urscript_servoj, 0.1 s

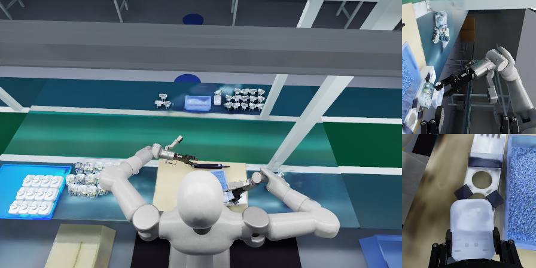R joints 60 81 -91 -116 25 1 57, 229 -176 105, -19 59 -79, 96 30 -1, 53. L joints -79 42 114 -70 -124 53 -58, 401 45 223, -18 -98 -11, -2 -11 99, 70. Camera -134 7 1383, 54 1 -84, 3 -100 1
servoj([1.0481, 1.4127, -1.5957, -2.0283, 0.4406, 0.0095, 0.9875]) # right
rq_move(64) # right
servoj([-1.3778, 0.7282, 1.9967, -1.2229, -2.1623, 0.9248, -1.0138]) # left
rq_move(4) # left

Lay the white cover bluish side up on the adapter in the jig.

servoj([1.0357, 1.4017, -1.6045, -2.0204, 0.4310, 0.0032, 0.9636]) # right
rq_move(85) # right
rq_move(0) # left
